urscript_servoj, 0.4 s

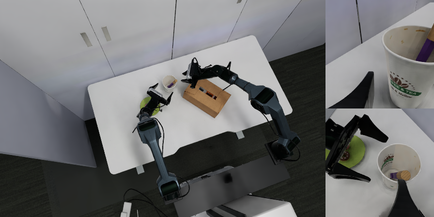R joints 23 139 -112 48 34 -71, 523 31 216, 37 63 -68, 87 -49 2, 38. L joints 1 154 -86 61 -61 -21, 532 146 98, 60 -76 -25, -78 -63 0, 99. Camera 48 321 1455, 26 -9 -96, -32 -95 0
servoj([0.4029, 2.4232, -1.9529, 0.8365, 0.5984, -1.2325]) # right
rq_move(159) # right
servoj([0.0091, 2.6899, -1.5075, 1.0591, -1.0733, -0.3742]) # left
rq_move(3) # left

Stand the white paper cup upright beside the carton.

rq_move(158) # right
servoj([0.0213, 2.6765, -1.4870, 1.0809, -1.0806, -0.3648]) # left
rq_move(1) # left
